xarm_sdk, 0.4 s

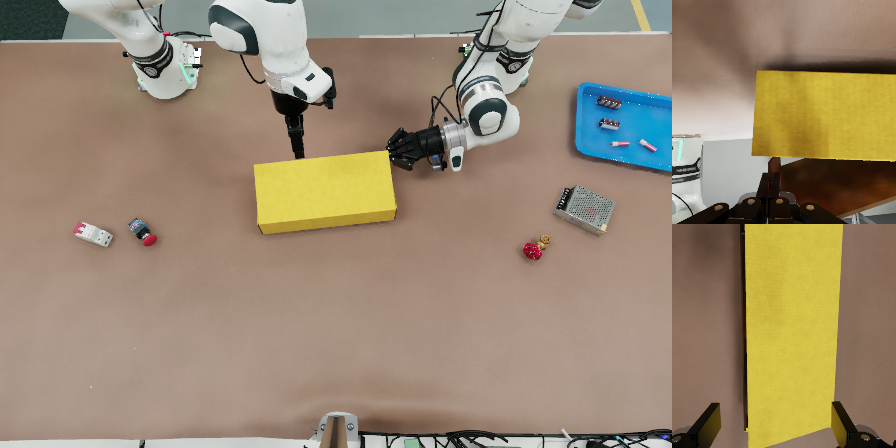R 371 -75 236, 21 3 -98, 97 13 21, 90. L 328 126 97, 13 -95 -29, 99 12 6, 4. Camera 875 20 1044, -35 -1 -94, 0 100 -1
right.set_servo_cartesian([371.1, -74.9, 236.1, 168.0, 0.0, 97.6])
right.set_gripper_position(850)
left.set_servo_cartesian([328.4, 126.0, 96.9, 168.9, 73.0, 86.4])
left.set_gripper_position(38)

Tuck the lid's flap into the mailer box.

right.set_servo_cartesian([371.1, -75.0, 236.1, 168.1, -0.1, 97.6])
left.set_servo_cartesian([331.2, 127.1, 72.5, 149.5, 69.9, 68.9])
left.set_gripper_position(1)
